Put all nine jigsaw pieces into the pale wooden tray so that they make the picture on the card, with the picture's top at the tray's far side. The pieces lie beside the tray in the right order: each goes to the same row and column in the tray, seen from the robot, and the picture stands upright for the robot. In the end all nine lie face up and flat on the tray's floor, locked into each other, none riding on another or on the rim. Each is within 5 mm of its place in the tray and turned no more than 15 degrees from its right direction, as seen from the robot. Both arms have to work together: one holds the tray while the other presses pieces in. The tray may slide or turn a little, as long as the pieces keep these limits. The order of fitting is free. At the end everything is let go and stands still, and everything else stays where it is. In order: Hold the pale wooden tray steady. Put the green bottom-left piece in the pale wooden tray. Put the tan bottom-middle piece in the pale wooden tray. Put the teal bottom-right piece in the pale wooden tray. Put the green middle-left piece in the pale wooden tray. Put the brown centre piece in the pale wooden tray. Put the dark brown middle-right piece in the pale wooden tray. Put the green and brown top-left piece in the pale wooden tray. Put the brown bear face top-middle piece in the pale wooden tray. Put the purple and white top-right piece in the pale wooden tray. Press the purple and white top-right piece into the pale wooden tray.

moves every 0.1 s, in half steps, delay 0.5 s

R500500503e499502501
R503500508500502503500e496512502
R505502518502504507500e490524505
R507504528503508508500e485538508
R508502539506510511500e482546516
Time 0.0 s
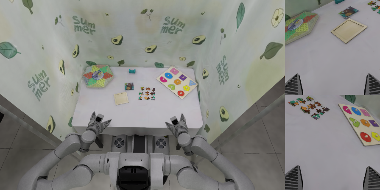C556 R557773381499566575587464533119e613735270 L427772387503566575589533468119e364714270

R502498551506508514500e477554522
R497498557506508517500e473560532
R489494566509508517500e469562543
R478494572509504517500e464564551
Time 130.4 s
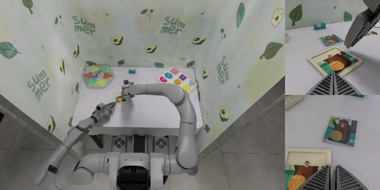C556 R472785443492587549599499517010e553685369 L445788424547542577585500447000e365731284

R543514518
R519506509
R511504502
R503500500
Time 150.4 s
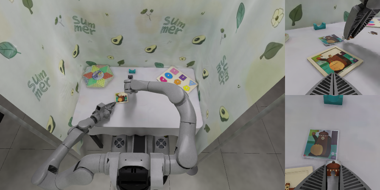C556 R475783451498587550600500505023e551688370 L445788424547542577585500447000e365731284

R488508495
R496504499
R496502499
R496500499
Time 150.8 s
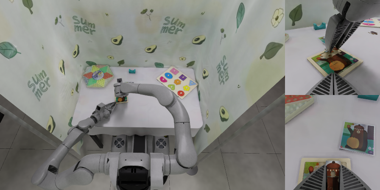C556 R457786446493587549599499515023e539692370 L445788424547542577585500447000e365731284

R496500502
R496498502
R496498502
R496498502
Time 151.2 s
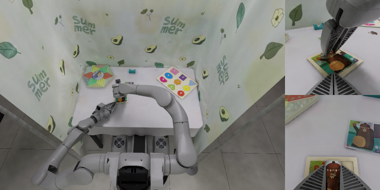C556 R455788445493587548599499515023e537695370 L445788424547542577585500447000e365731284

R496498502
hold
hold
hold
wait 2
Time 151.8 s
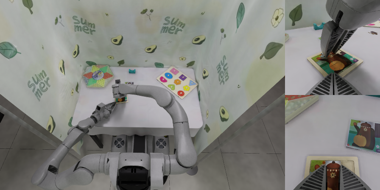C556 R455788445493587549599499516023e536695370 L445788424547542577585500447000e365731284

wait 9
R500498500500500500514
R500498500500500500507
hold
hold
hold
hold
hold
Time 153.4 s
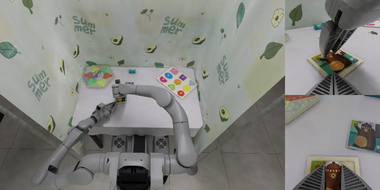C556 R454788445493587549599499516029e536695370 L445788424547542577585500447000e365731284

hold
hold
R500496500
R500494500
R500496500
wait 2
R501500496
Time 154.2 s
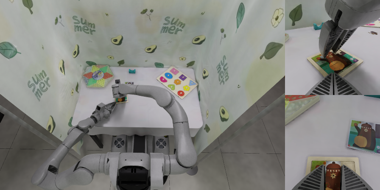C556 R454788445493587549599499516030e536695370 L445788424547542577585500447000e365731284

R501500496
R501502496
hold
hold
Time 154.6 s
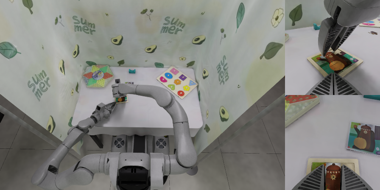C556 R454787446493587549599499516030e536695370 L445788424547542577585500447000e365731284

hold
R500500500500500500482
R500502500500500500482
R500504500500500500493
R500508500
R500510500
R500510500
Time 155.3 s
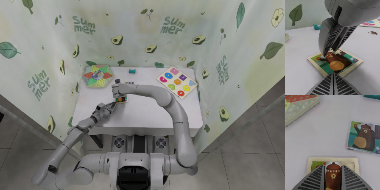C556 R454787445493587549599499516024e536695370 L445788424547542577585500447000e365731284

R500508503
R500506503
R502504504
R502504504
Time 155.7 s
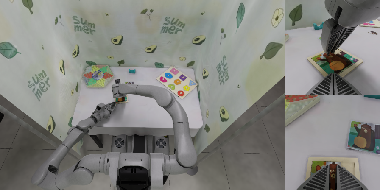C556 R454787445493587549599499516010e536695370 L445788424547542577585500447000e365731284

R502504504
R502502504
hold
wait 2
R501498501
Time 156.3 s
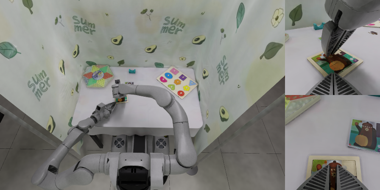C556 R454788445493587548599499516010e536695370 L445788424547542577585500447000e365731284

R500494500
R500490500
R500486500
R524484503
R547482505
R580478513499504501500
R606478518500508500500
R620480523501512501500
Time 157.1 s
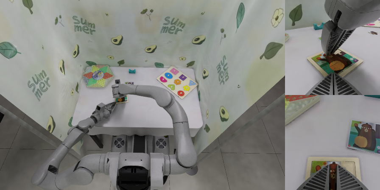C556 R454788445493587549599499516010e537695370 L445788424547542577585500447000e365731284

R624484524501512501500
R627488524501514501500
R627490524501514501500
R626494522500514500500
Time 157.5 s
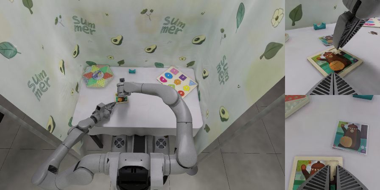C556 R466785446493587548599499515010e546691370 L445788424547542577585500447000e365731284

R624496521500514500500
R613504516500510500500
R601510514500510500500
R573510509500508500500e533490481
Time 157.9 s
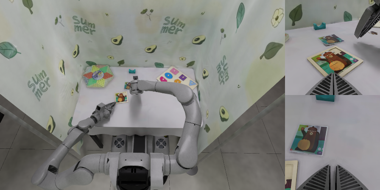C556 R491784450497587549600499506010e564687368 L445788424547542577585500447000e365731284

R550508505e521486486
R520496505
R506494503
R500496500
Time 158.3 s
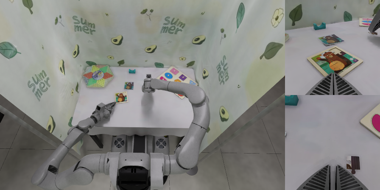C556 R515785455502587550600499497010e577686363 L445788424547542577585500447000e365731284

R500496500
R500496500
hold
hold
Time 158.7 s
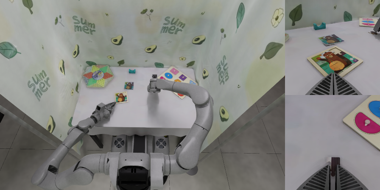C556 R523787456503587549600499495010e582685361 L445788424547542577585500447000e365731284

hold
R499502504500502500523
R499506510500502500523
R499510510500500500512
R496512507
R497510503
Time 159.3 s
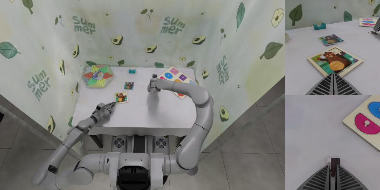C556 R523786456503587550600499495010e582685361 L445788424547542577585500447000e365731284

R499510501
R499508501
R499508499
R499508499
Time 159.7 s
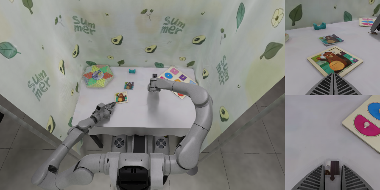C556 R524787458504586550600499494031e581685362 L445788424547542577585500447000e365731284

R499508499e493492502
R499506499e493490502
hold
hold
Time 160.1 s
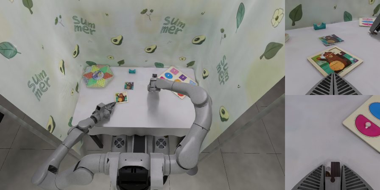C556 R524788458504586550600499494031e580686362 L445788424547542577585500447000e365731284

hold
hold
hold
hold
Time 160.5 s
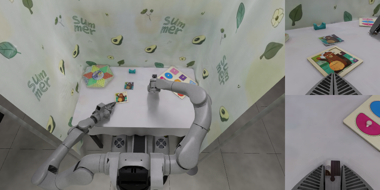C556 R524789458504587550600499495031e580685362 L445788424547542577585500447000e365731284

hold
hold
hold
R500502500
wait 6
R500502500500500500495
R500502500500500500495
R501500499500500500494
R503500500500500500494
R503500500500500500494
R503500500500500500494
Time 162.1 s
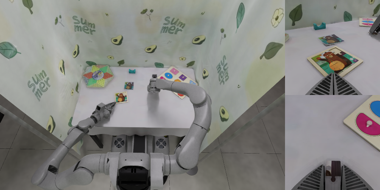C556 R523789458504587550600499494031e580685362 L445788424547542577585500447000e365731284

R500500500500500500495
R500500500500500500495
R500500500500500500507
hold
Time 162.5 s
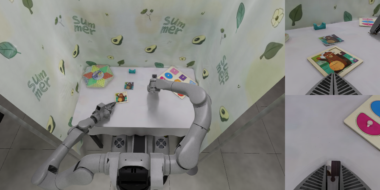C556 R523789458503587550600499494022e580685362 L445788424547542577585500447000e365731284

hold
hold
hold
hold
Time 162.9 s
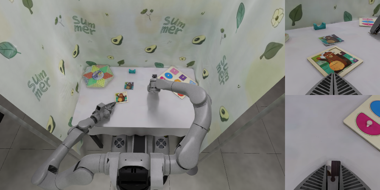C556 R523789458503587550600499494021e580685362 L445788424547542577585500447000e365731284

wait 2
R500494500
R500486500
R480476495
R457468491
R420468487499492501500
R400472485501488501500
R386484480500486500500
R377494478500486500500
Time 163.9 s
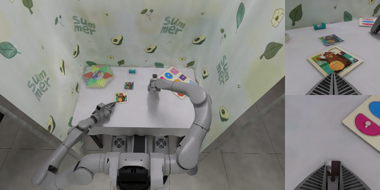C556 R524788458504587550600499494021e579685362 L445788424547542577585500447000e365731284

R373500476500484500500
R371500475499482501500
R373500474499484501500
R375504471499484501500e428528513
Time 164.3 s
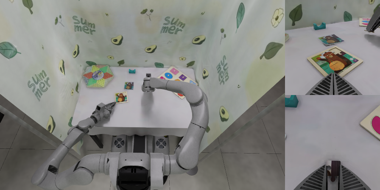C556 R509784455502587550600499499021e573683365 L445788424547542577585500447000e365731284

R391512474499486501500e437532510
R413522477500490500500
R437518483500494500500
R453510490
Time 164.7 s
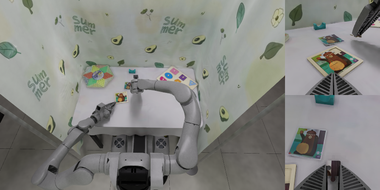C556 R485783451496587550600499509021e559684368 L445788424547542577585500447000e365731284

R474504496
R484504497
R492502500
R492500500
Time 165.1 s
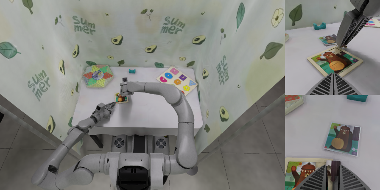C556 R466786447492587549599499517021e548689370 L445788424547542577585500447000e365731284

R492500500
R493498502
R493498502
R494498500
